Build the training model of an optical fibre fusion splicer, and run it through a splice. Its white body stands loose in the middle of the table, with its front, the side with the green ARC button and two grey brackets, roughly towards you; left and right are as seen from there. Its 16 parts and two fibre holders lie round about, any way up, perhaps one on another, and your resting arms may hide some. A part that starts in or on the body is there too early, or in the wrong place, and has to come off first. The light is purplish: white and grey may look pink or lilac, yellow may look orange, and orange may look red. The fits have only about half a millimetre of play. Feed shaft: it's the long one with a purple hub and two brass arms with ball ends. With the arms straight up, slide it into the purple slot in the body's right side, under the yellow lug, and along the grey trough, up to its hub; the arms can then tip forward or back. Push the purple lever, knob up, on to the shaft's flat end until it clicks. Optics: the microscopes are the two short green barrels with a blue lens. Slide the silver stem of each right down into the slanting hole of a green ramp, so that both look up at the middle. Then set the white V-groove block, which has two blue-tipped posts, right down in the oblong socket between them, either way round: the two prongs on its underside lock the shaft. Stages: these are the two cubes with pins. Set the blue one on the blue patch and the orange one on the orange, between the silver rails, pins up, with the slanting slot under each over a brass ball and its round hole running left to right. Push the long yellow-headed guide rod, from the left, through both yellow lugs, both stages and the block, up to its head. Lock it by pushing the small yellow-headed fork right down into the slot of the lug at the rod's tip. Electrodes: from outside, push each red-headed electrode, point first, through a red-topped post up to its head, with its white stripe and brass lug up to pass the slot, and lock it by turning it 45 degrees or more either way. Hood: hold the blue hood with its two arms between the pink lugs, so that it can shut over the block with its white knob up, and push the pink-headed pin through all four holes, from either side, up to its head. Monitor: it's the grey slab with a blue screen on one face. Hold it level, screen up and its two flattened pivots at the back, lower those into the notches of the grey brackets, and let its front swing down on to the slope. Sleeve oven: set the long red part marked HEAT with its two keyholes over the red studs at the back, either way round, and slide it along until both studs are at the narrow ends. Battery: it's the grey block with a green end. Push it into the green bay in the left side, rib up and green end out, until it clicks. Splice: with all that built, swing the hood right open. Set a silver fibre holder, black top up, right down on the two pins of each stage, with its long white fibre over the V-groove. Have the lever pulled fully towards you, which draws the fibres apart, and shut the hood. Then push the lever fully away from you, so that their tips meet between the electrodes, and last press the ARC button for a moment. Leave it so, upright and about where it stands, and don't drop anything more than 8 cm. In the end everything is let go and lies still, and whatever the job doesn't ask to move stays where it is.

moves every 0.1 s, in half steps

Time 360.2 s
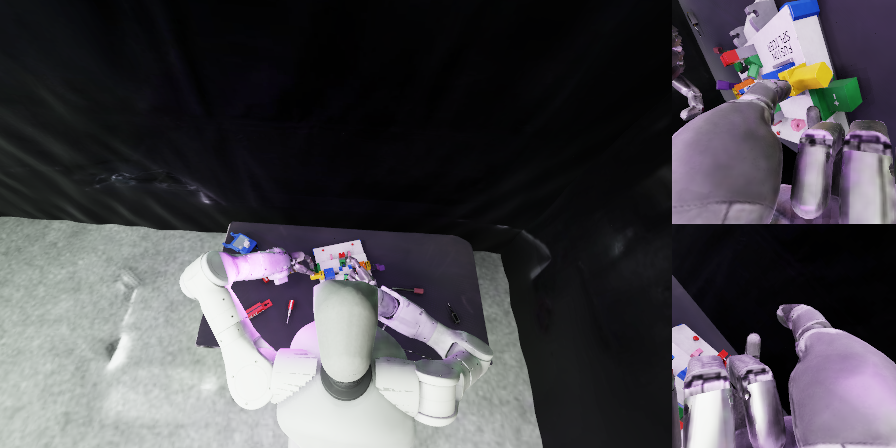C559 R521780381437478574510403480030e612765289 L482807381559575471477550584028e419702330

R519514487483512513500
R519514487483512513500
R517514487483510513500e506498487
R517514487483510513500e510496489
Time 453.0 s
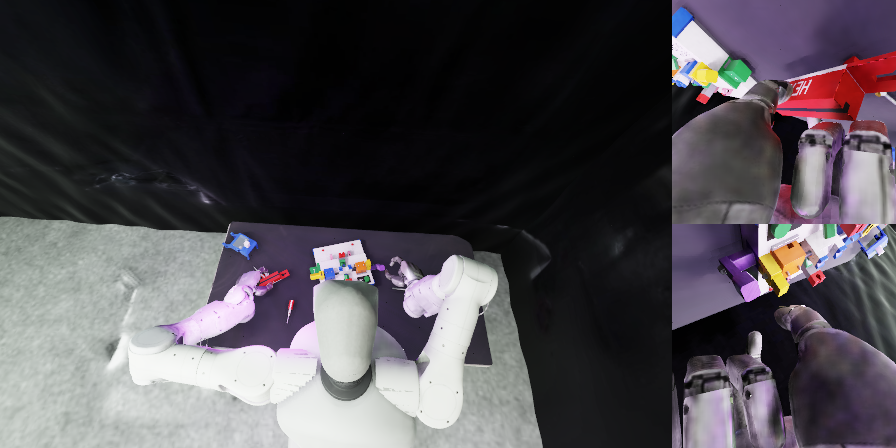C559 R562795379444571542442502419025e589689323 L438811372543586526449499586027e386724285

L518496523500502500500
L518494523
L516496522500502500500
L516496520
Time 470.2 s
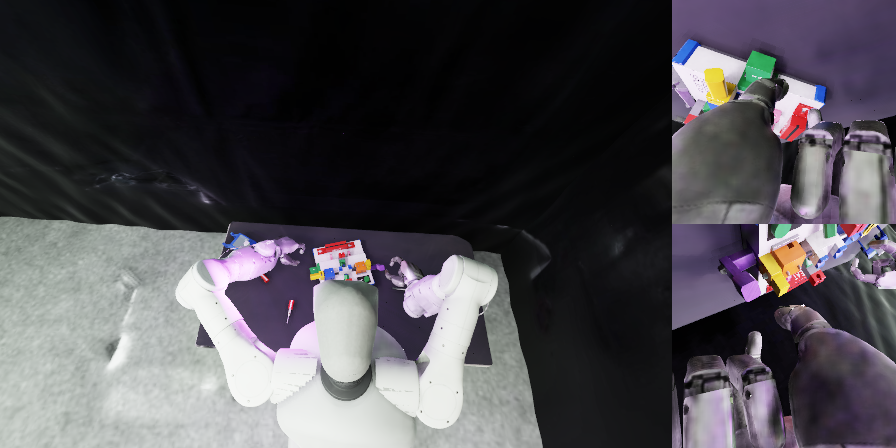C559 R562795379444571542442502419026e589689323 L467809398527596500526492596034e412712328

L474502489502508505500
L476502490501510504500
L476502490501510504500
L474502489502508505500
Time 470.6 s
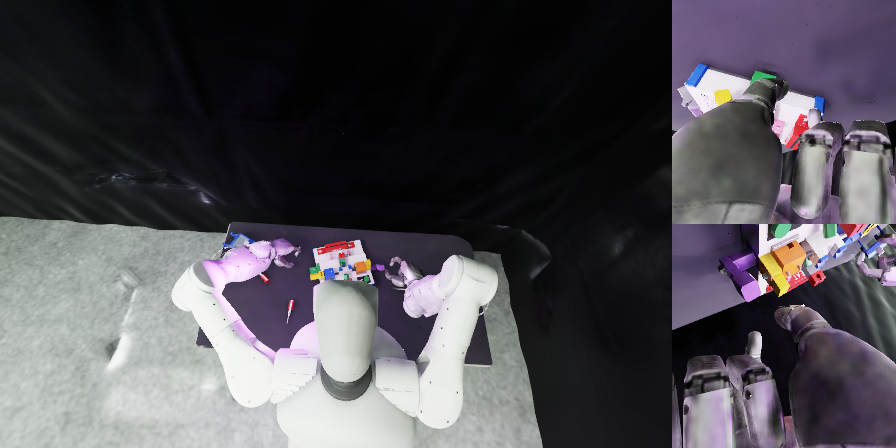C559 R562795379444571542442502419026e589689323 L462810395523597499533493594034e411711326

L476502490502508505500
L478502490501510503500
L478504490501510503500
L476504490501508504500
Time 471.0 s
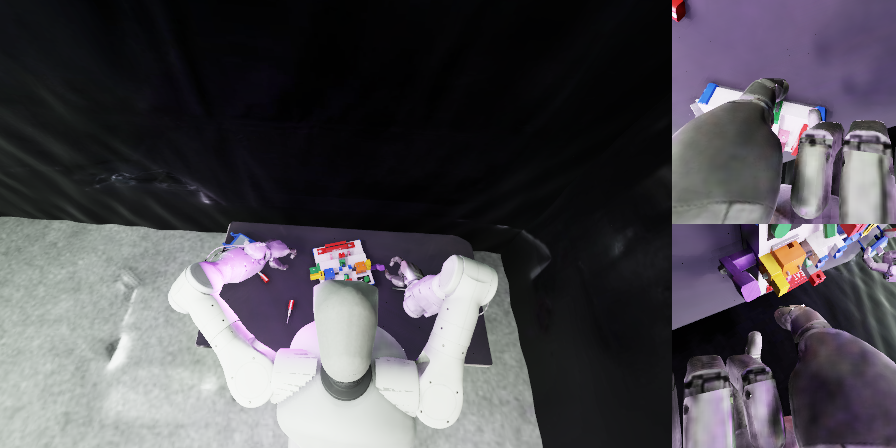C559 R562795379444571542442502419026e589689323 L456811393520598499541493591034e409710324

L474504489501508504500
L474504489502510505500
L476504490502510505500
L476502490501508504500
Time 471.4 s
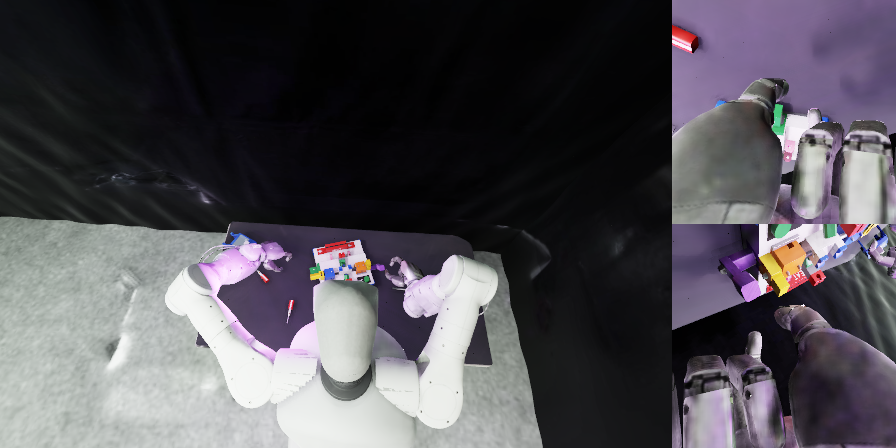C559 R562795379444571542442502419026e589689323 L450812390516599498547494588034e407709323

L476504490501508504500
L476504490501510504500
L476506490501510504500
L476506490502508505500
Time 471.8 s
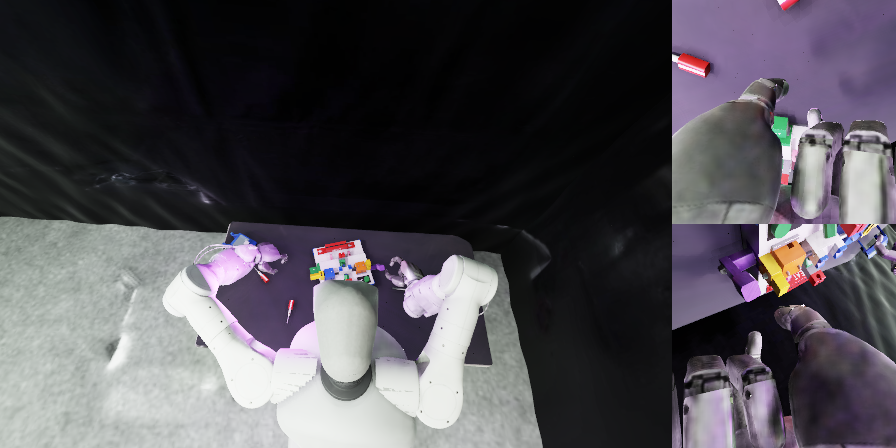C559 R562795379444571542442502419026e589689323 L445813388512599498553495584034e406709322

L476506490502508505500
L476506490501510504500
L476506490501510504500
L480506491501508504500
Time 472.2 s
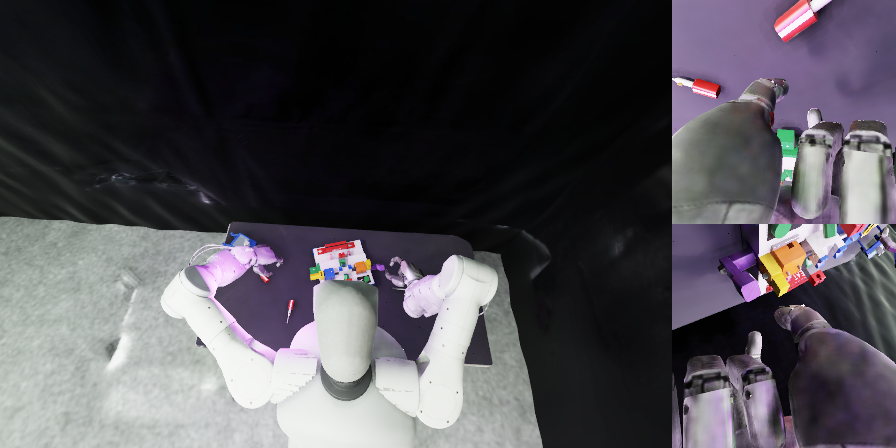C559 R562795379444571542442502419026e589689323 L440815386508600498559497580034e405709321

L485504493
L487504494501504503500e492506493
L485504493501506503500
L484506492501506503500
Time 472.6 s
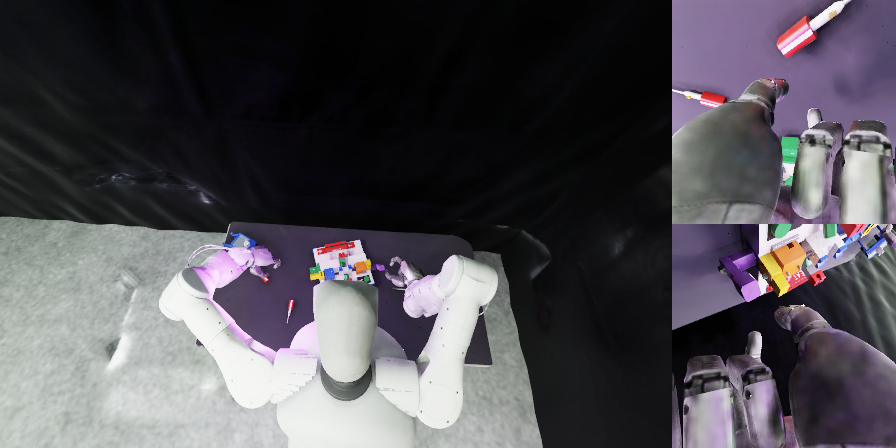C559 R562795379444571542442502419026e589689323 L437816384506600499562497578034e404710320

L485506495501506503500
L489504494
L489504494499504502500
L489504494499506502500
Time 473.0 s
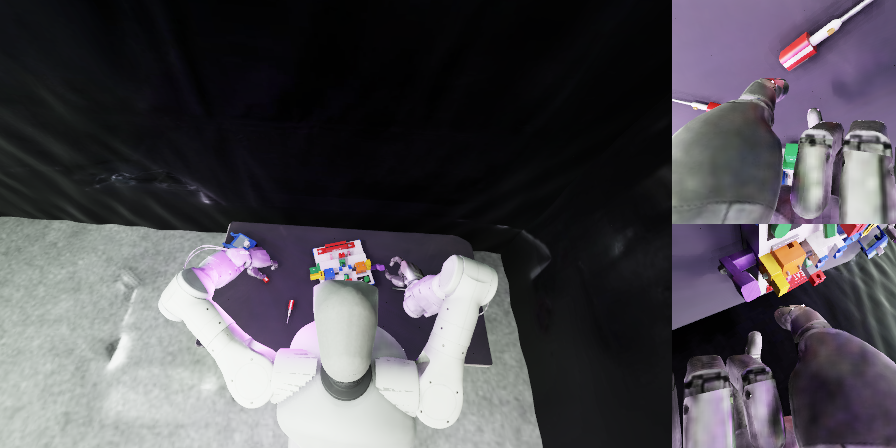C559 R562795379444571542442502419026e589689323 L434817383504600499565498576034e404710320

L493502496
L493502496501502503500
L492504497501504503500
L494502498
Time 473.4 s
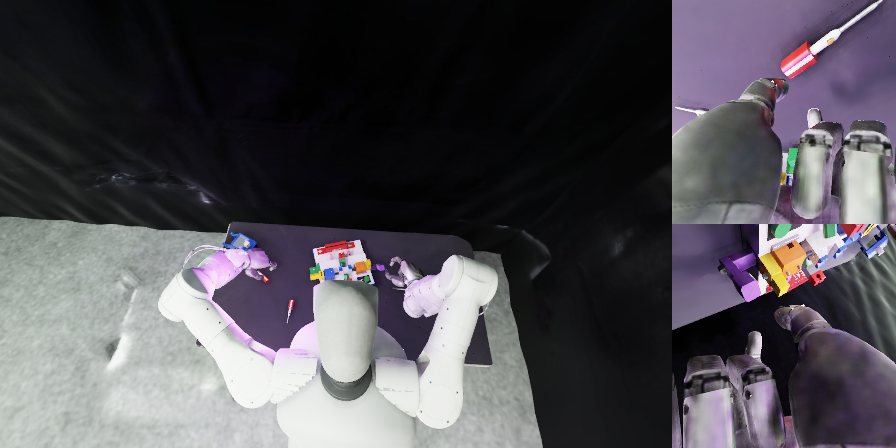C559 R562795379444571542442502419026e589689323 L432817382502600499567499574034e404710320

L493502496
L492502497500504500500
L492502497e506496506
L495502496501502503500e506494506
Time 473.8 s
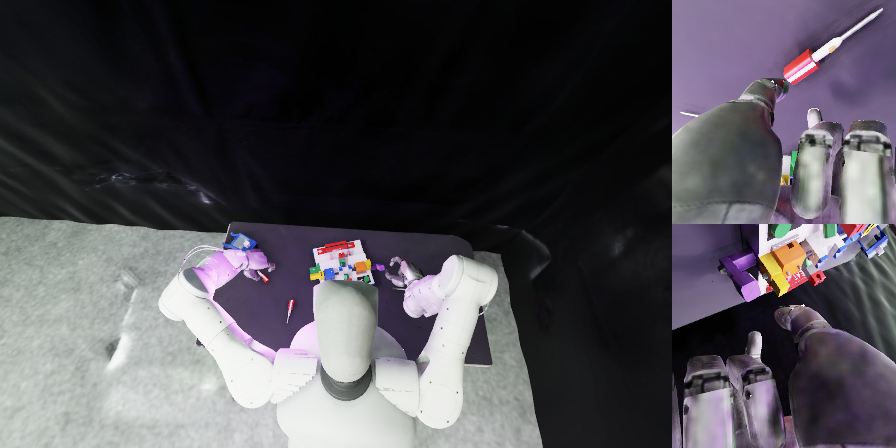C559 R562795379444571542442502419026e589689323 L431818381502600499568499573034e404710320

L494502498
L494502498499504502500
L493502496
L495502496
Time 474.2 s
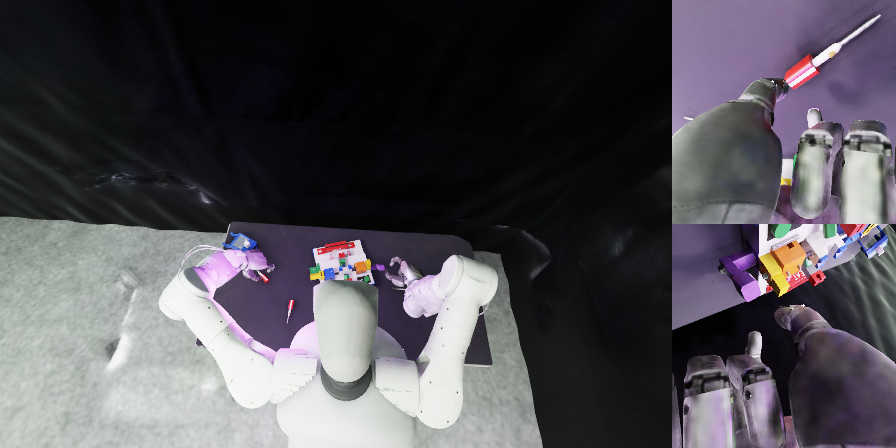C559 R562795379444571542442502419026e589689323 L430818381501600499570500572034e405710320

L496502499
hold
hold
hold
L501512498502502501500
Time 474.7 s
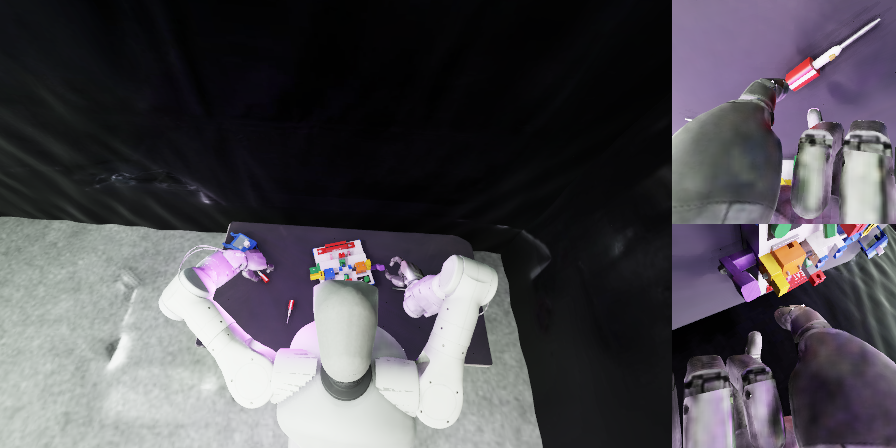C559 R562795379444571542442502419026e589689323 L429818381500600499570500572034e405710320

L503524499
L503528499
L502526501
L500526500
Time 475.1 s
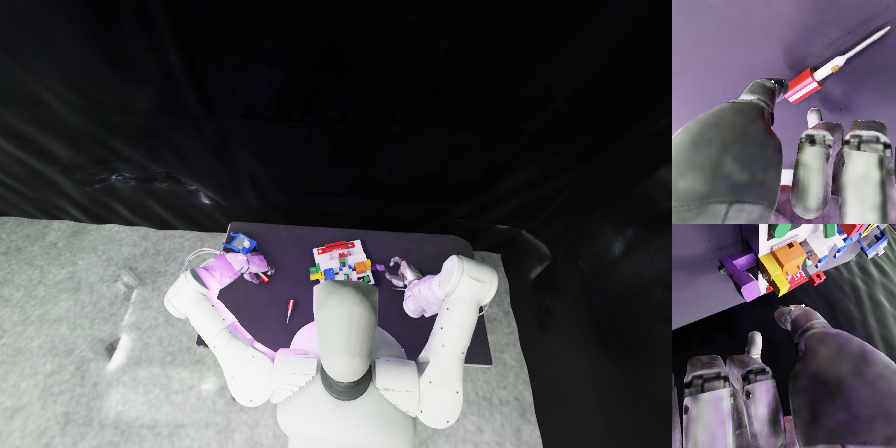C559 R562795379444571542442502419026e589689323 L429824381500600500570500571034e406713322

L500524500
L502522501
L502518501
L500514500
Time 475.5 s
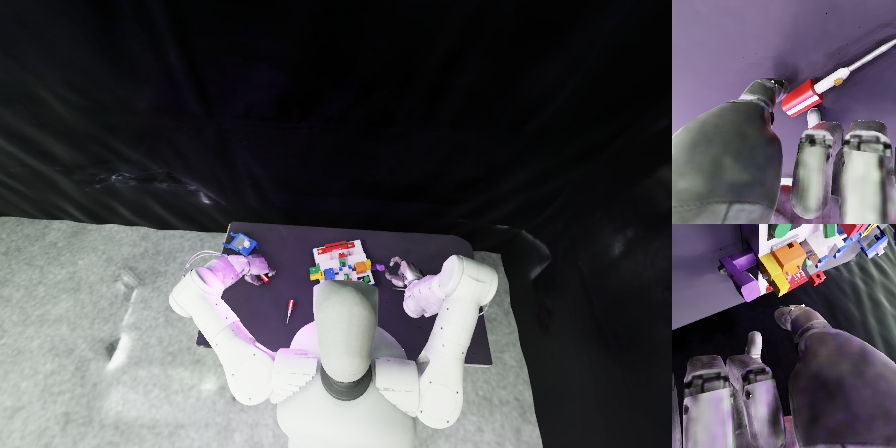C559 R562795379444571542442502419026e589689323 L429829381500600500570500571034e408717324

L500508500500502500479
L502502501500502500479
L502500501500500500495
hold
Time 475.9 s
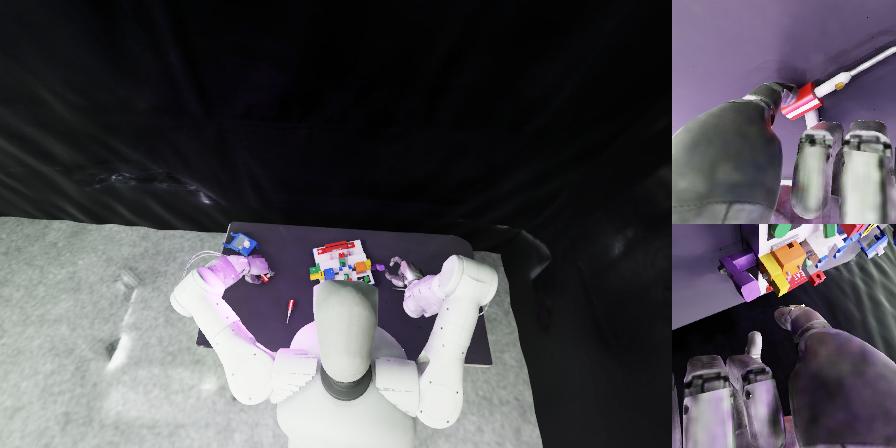C559 R562795379444571542442502419026e589689323 L429830381500600500571500571016e408717324

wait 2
L500488500
L500476500
L499472502
L500472500
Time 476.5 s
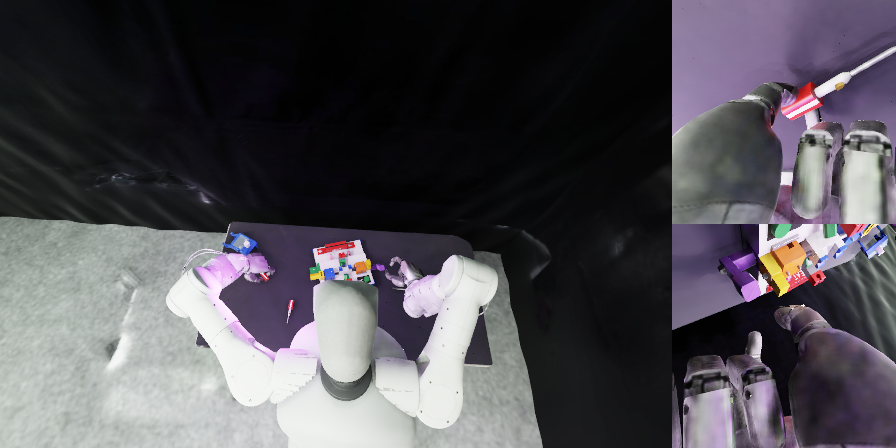C559 R562795379444571542442502419026e589689323 L430825381500600500571500571016e407714323

L498472499
L498474499
L500486500e504486501
Le507492504
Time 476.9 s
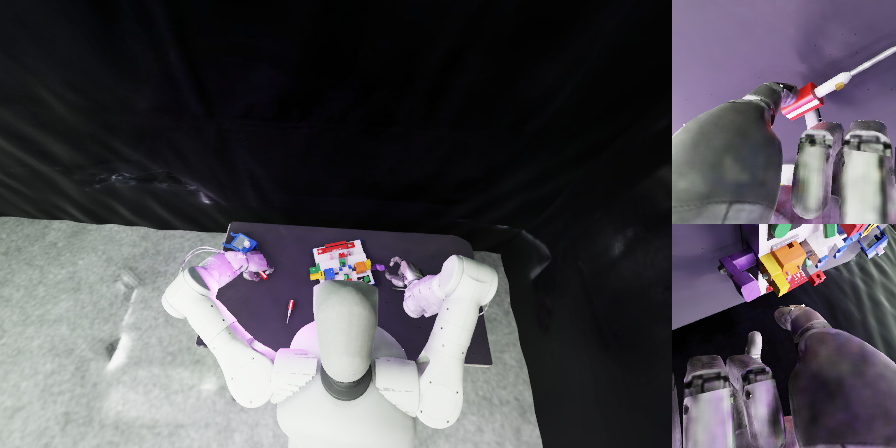C559 R562795379444571542442502419026e589689323 L429821380500600500571500571016e406711322

hold
hold
hold
L510496495
L520492490501502498500
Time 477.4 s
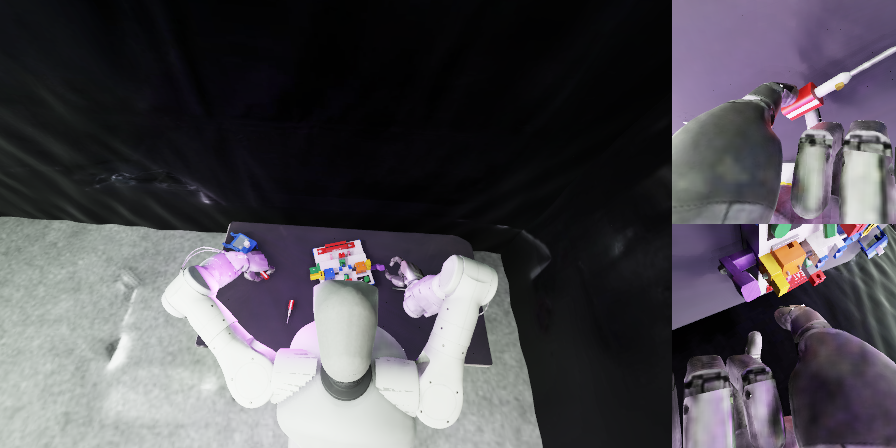C559 R562795379444571542442502419026e589689323 L431820380500600500571500571016e406710322

L521492488
L521492488500504500500
L522492486
L523492487
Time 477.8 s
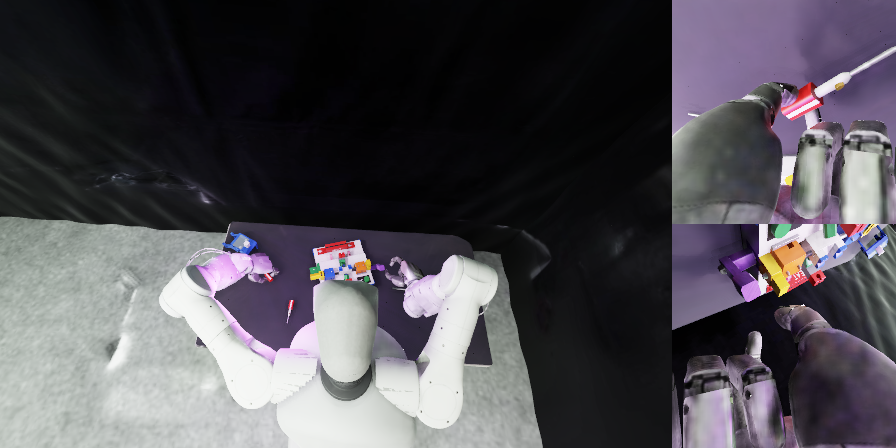C559 R562795379444571542442502419026e589689323 L436818377501600500572499569016e406707321

L523492489500502500500
L520492490
L521492488500504500500
L523492489
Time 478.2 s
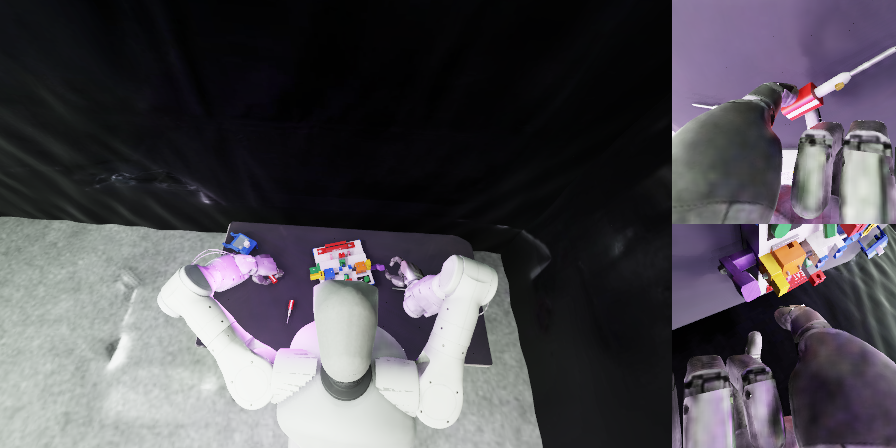C559 R562795379444571542442502419026e589689323 L441817374501600500574499568016e406705320

L523492489
L521492488498502499500
L521492488498504499500
L523494487
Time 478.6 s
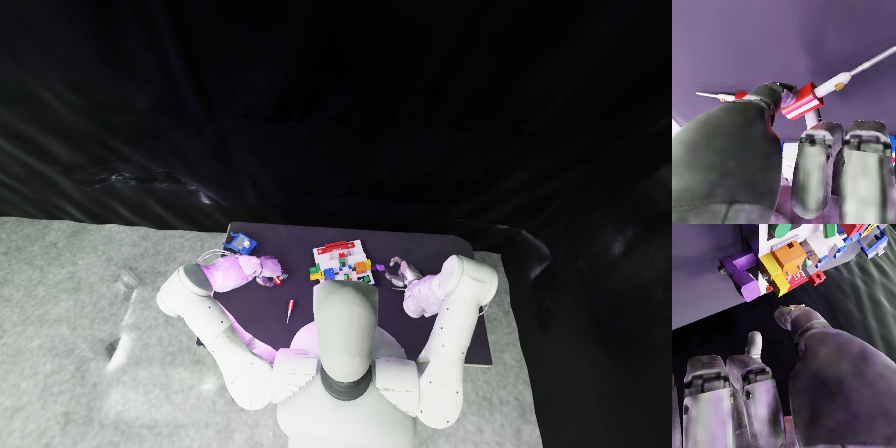C559 R562795379444571542442502419026e589689323 L446815372502600499575499566016e406703320

L523494489500502500500
L520492490500504500500
L522492491
L523494489500502500500
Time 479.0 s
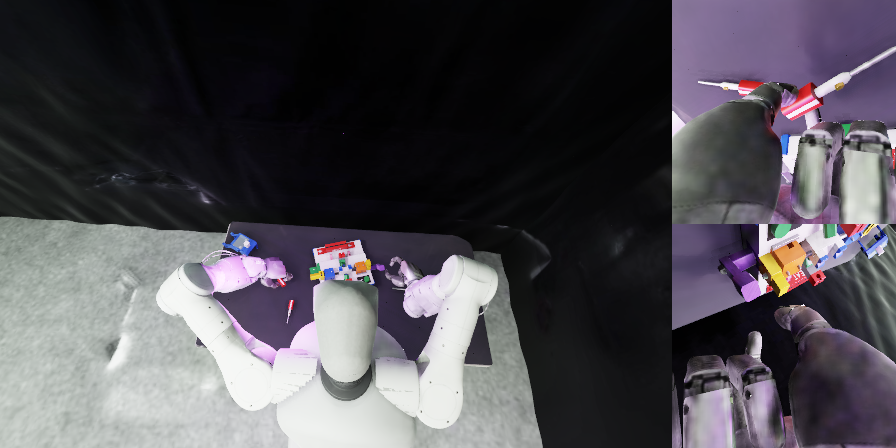C559 R562795379444571542442502419026e589689323 L451813369502600499576499565016e407701320

L523494489500504500500
L525494489
L525494489500504500500
L522494491
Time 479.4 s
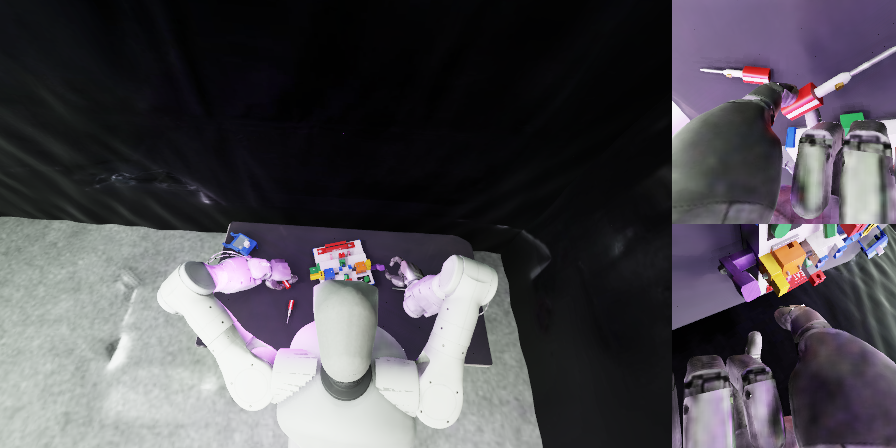C559 R562795379444571542442502419026e589689323 L457812367502600499578499563016e408700321

L522494491500502500500
L522494491501502498500
L524494491500504500500
L525494489
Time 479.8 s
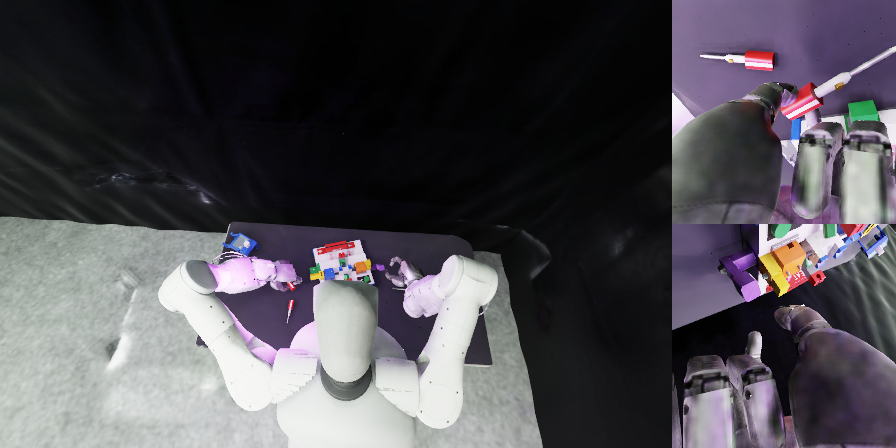C559 R562795379444571542442502419026e589689323 L462811365503600499579499561016e409699321

L525494489500504500500
L524496491
L524496491500504500500
L525494489
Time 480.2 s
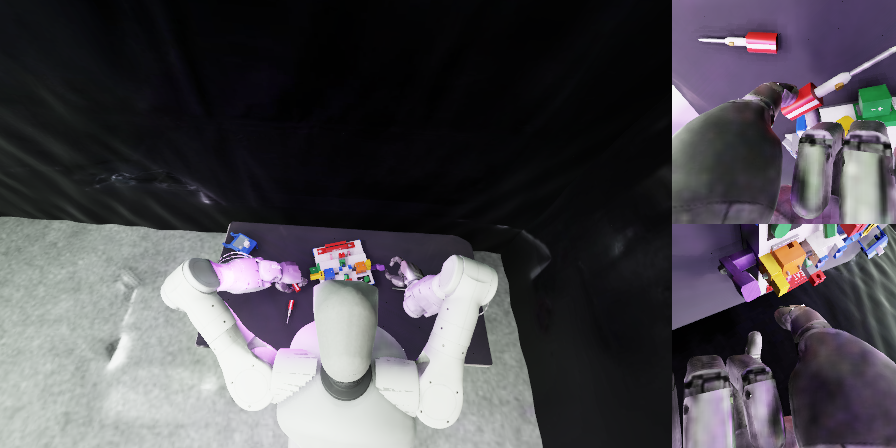C559 R562795379444571542442502419026e589689323 L467810363503600499581498559016e411698322

L525494489500504500500
L524496491
L524496491
L524496491500504500500
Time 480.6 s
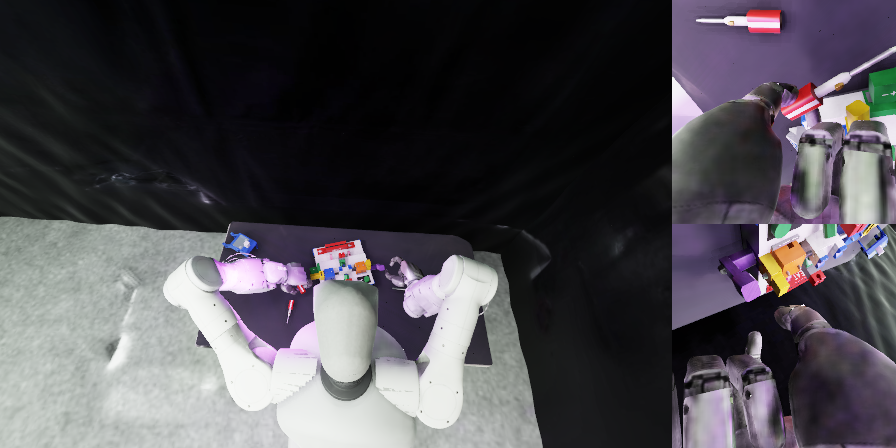C559 R562795379444571542442502419026e589689323 L473809361503600499582498557016e413697324

L524496491
L525496489500504500500
L525496489
L525496489500504500500
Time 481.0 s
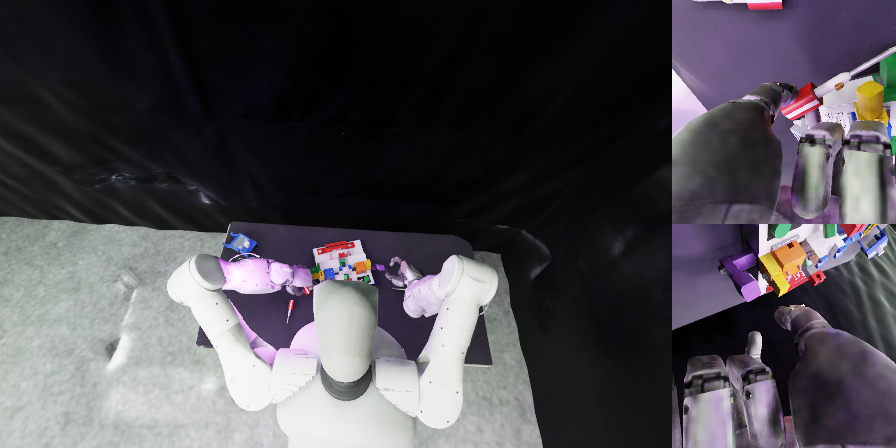C559 R562795379444571542442502419026e589689323 L478807359503600499583498555016e415696325

L525496489
L522498491500504500500
L523498489
L525496489500504500500
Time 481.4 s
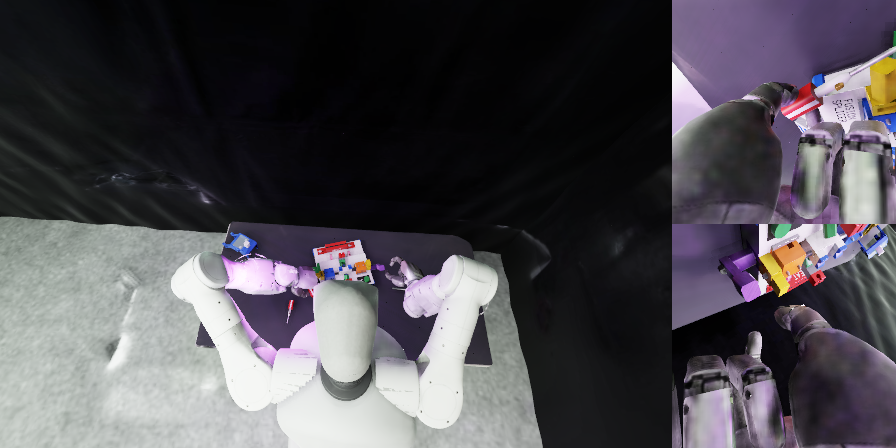C559 R562795379444571542442502419026e589689323 L484807356504600499585498553016e417696326

L525496489500506500500
L525498489
L525498489500504500500
L525496489
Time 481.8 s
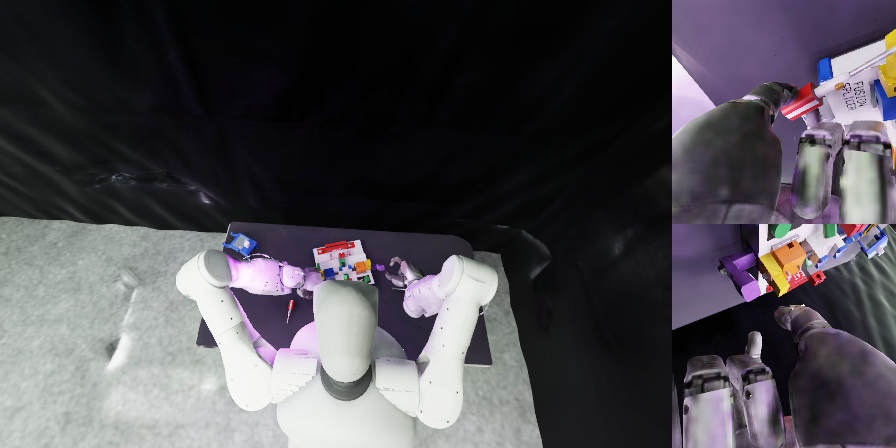C559 R562795379444571542442502419026e589689323 L488806354504600499586497550016e420695328

L525496489499504502500
L523498489
L523498489500504500500
L525498489500506500500
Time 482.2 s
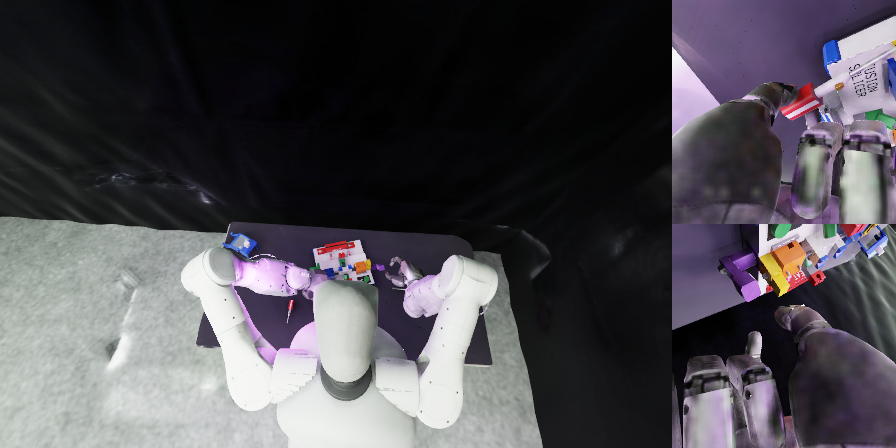C559 R562795379444571542442502419026e589689323 L494805352503600499588498547016e423695330

L525498489
L525498488500504500500
L525498488500506500500
L525498489
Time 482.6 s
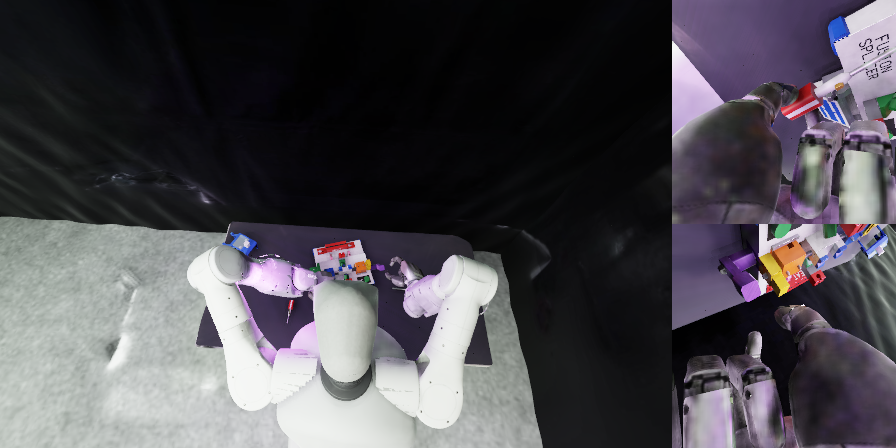C559 R562795379444571542442502419026e589689323 L500804349503600499590498544016e426695332

L523498489500504500500
L523498489500506500500
L525498489500506500500
L525500489500506500500
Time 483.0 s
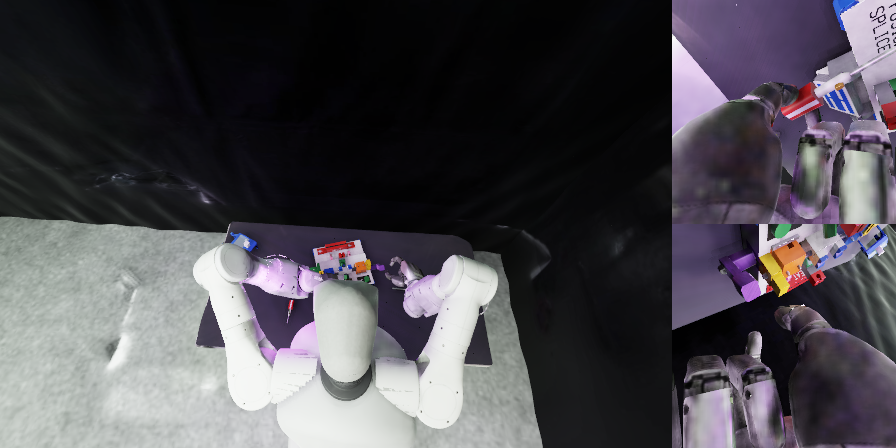C559 R562795379444571542442502419026e589689323 L505804347504600499591497541016e430695333

L524500491
L524500491500504500500
L525500489500506500500
L527500490502506501500
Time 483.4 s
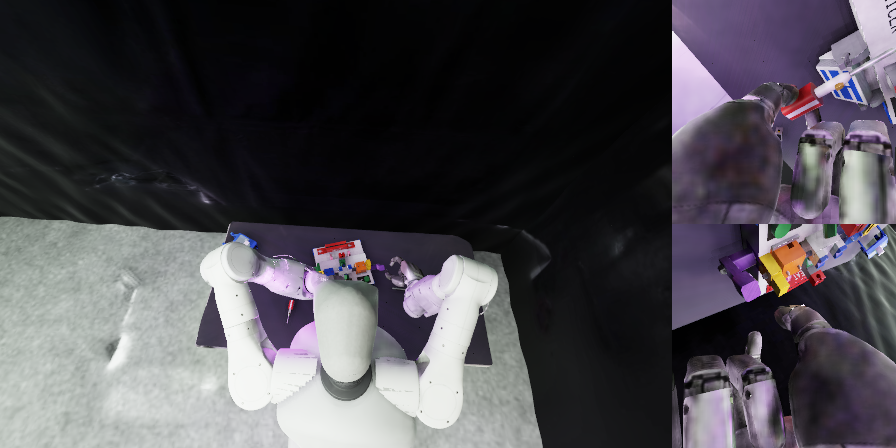C559 R562795379444571542442502419026e589689323 L511804345504600499593497537016e434695335

L526500492502506501500
L524500491499506502500
L523502493499506502500
L525504494500506500500
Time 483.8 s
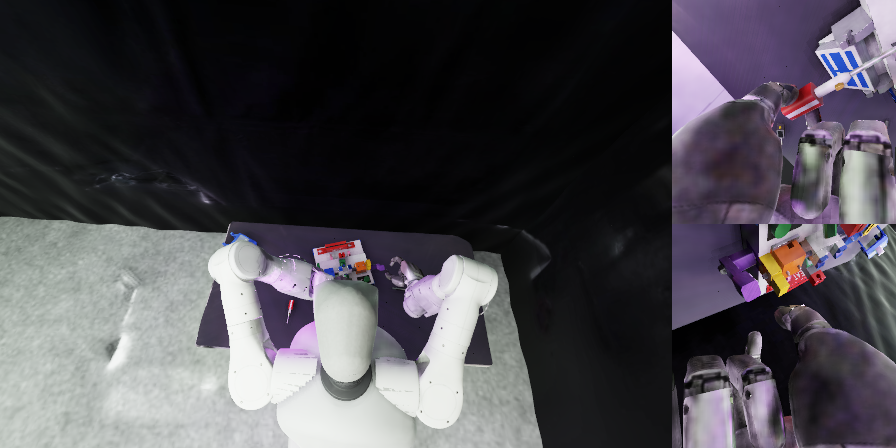C559 R562795379444571542442502419026e589689323 L516804344503600499594497534016e438696336

L523504495500506500500
L520504496500506500500
L520502496502506501500
L518502496502506501500
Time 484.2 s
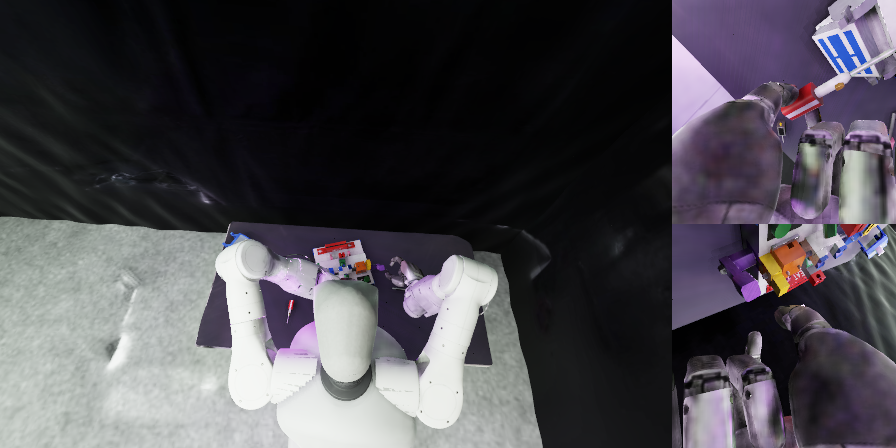C559 R562795379444571542442502419026e589689323 L521804343503600500596497529016e442697338

L516504497
L514504496500504500500
L513502498
L513502498500504500500
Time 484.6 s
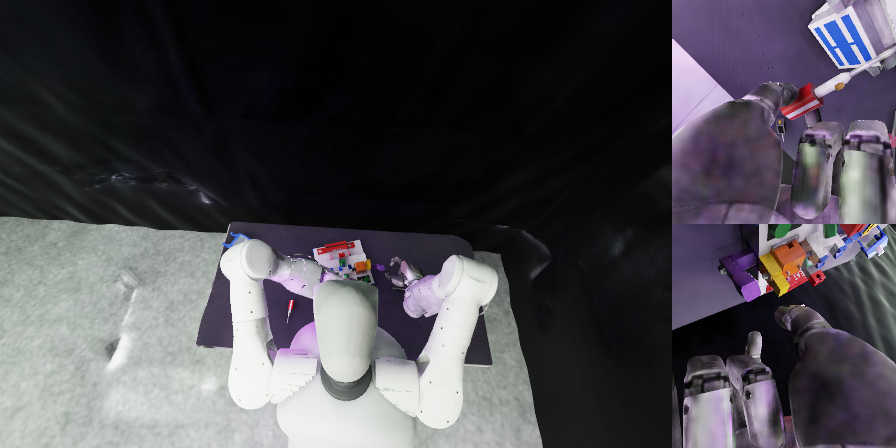C559 R562795379444571542442502419026e589689323 L524805342503600500596497527016e445698339

L511502498
L510502497500504500500
L507502498
L504502501
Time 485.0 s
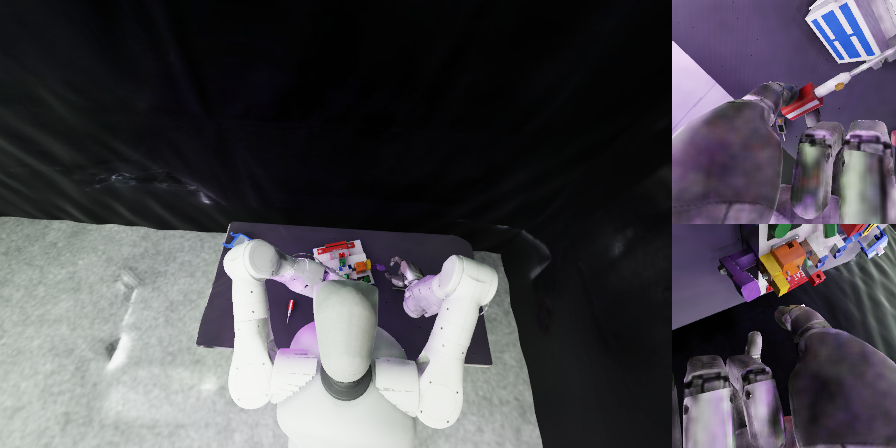C559 R562795379444571542442502419026e589689323 L526805342503600500597497525016e446699339

L501504504
L501506504
L501508504
L501506504
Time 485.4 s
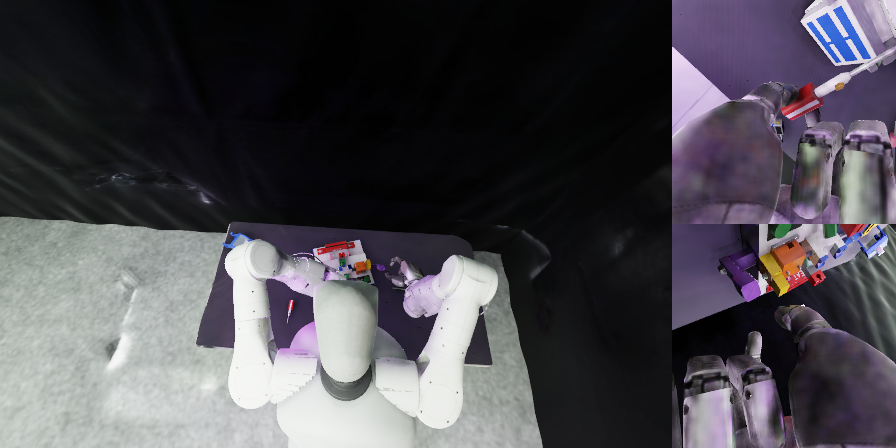C559 R562795379444571542442502419026e589689323 L526806343503600500597497525016e447700339

L501506504
L501506504500502500500
L501506503
L501506504
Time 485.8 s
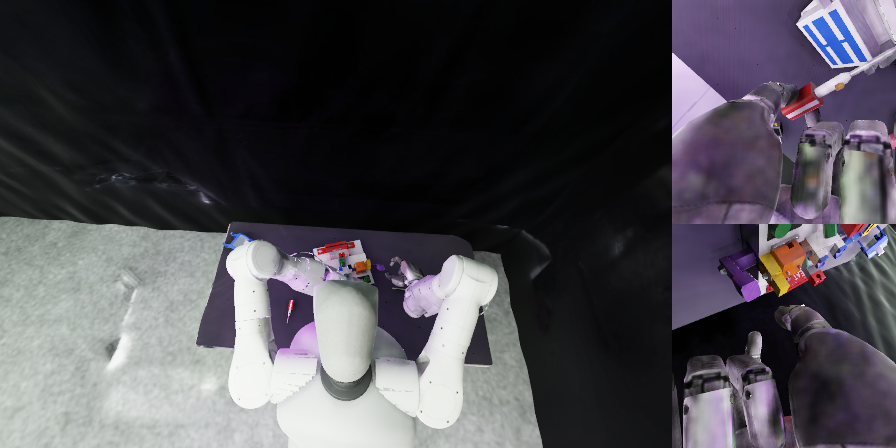C559 R562795379444571542442502419026e589689323 L527808345503600500597497524016e447701340

L499506504
hold
hold
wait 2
L499500502503502503500
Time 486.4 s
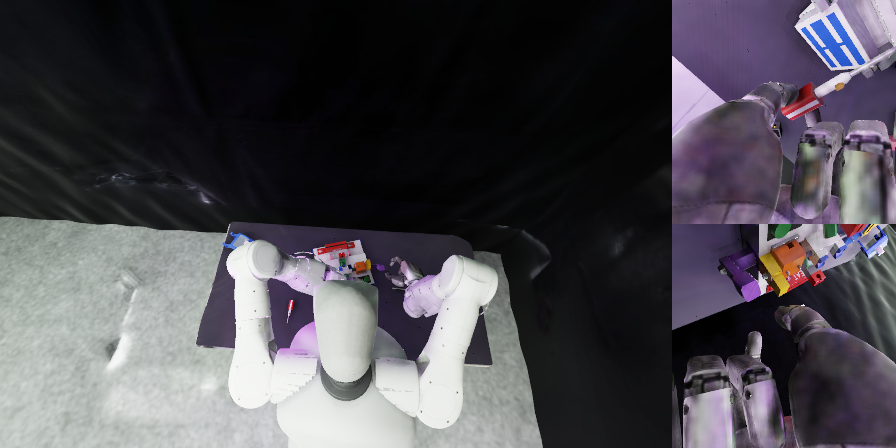C559 R562795379444571542442502419026e589689323 L526808345503600501597497524016e448701340

L498500506506500506500
L498500506
L498500506
L497500514
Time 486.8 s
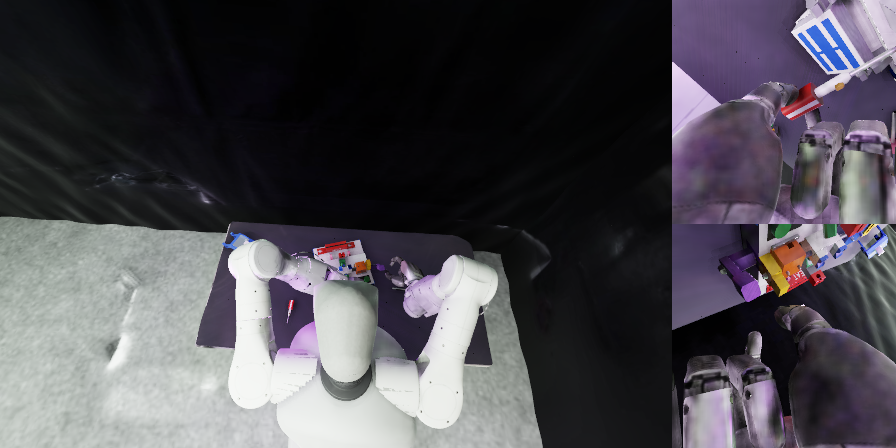C559 R562795379444571542442502419026e589689323 L526808346501600503597499524016e449700340

L495500520
L494500517
L497500516
L497500516
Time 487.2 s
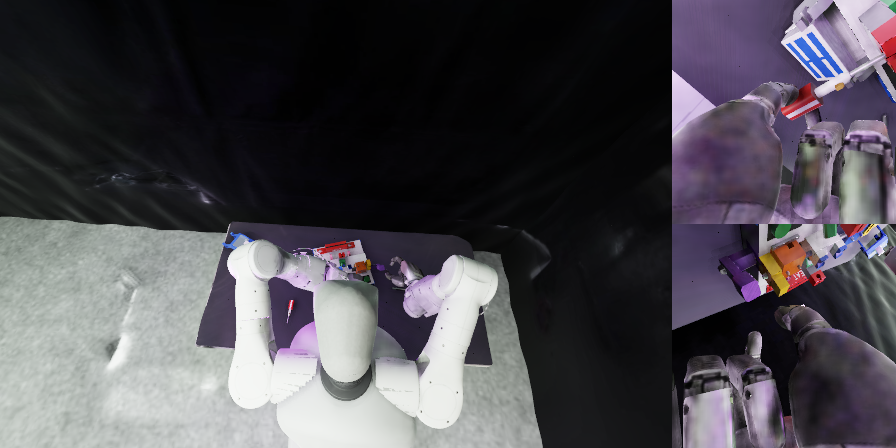C559 R562795379444571542442502419026e589689323 L525808350501600503597499524016e448700340

L497500516
L496500511
L497500509
L498500512
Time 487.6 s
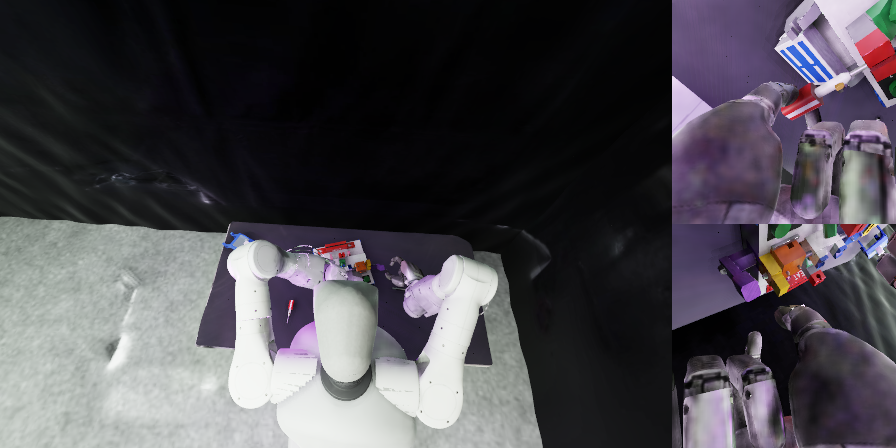C559 R562795379444571542442502419026e589689323 L525808353501600503597499524016e448701340

L498498512
L497500509
L497500508
L498500506
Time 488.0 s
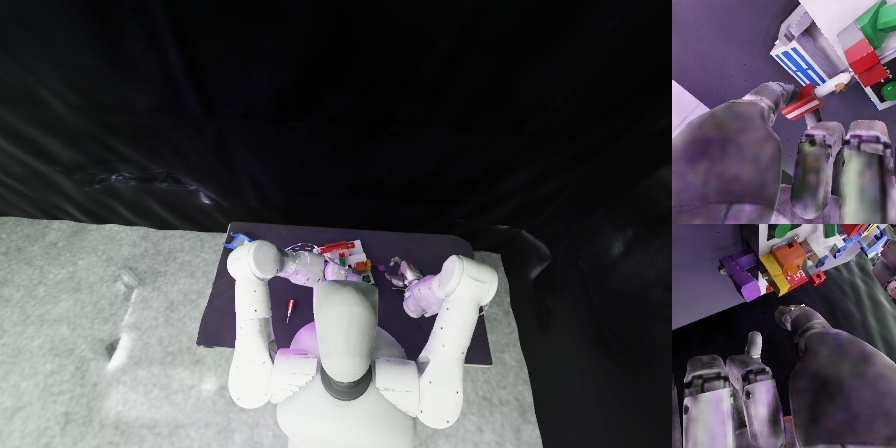C559 R562795379444571542442502419026e589689323 L524808355500600503597499524016e448701340

L498500506
L497500508
L497500508
L498500506
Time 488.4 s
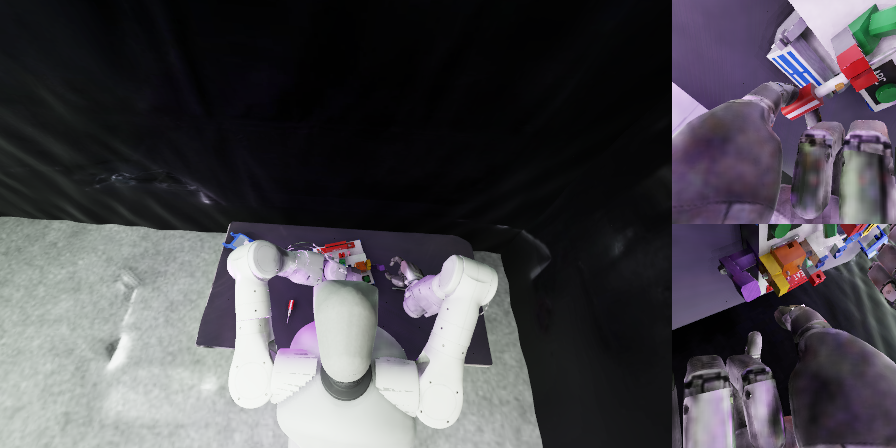C559 R562795379444571542442502419026e589689323 L524808356501600503597499524016e448701340

L498500506
L499500508
L499500508
L499498508
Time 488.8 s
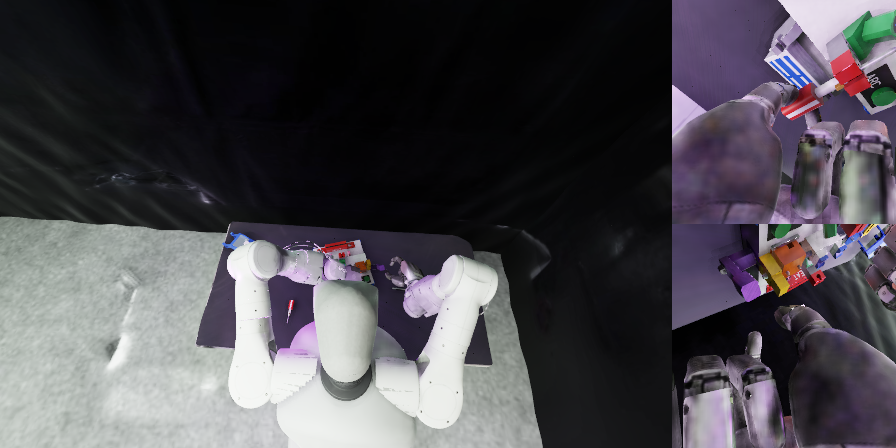C559 R562795379444571542442502419026e589689323 L523808357500600503597499524016e448702340

L499498508
L499500508
L500500506
hold
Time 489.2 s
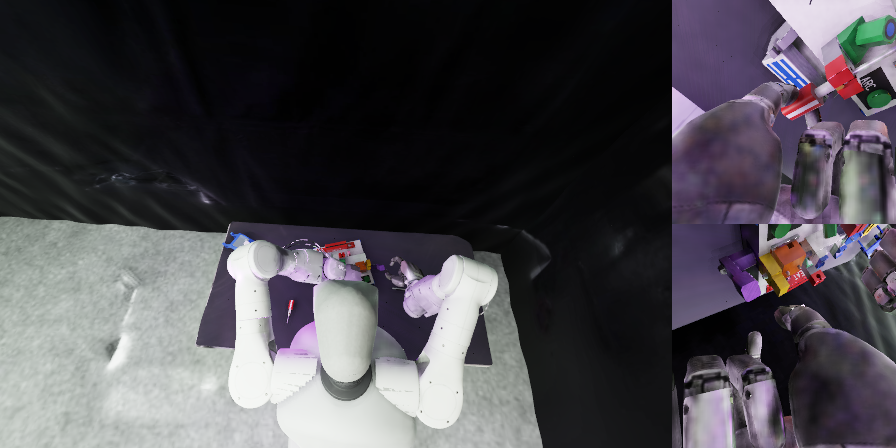C559 R562795379444571542442502419026e589689323 L523808359500600503597499524016e448702340

hold
hold
L499498504
L497498508
L499500508
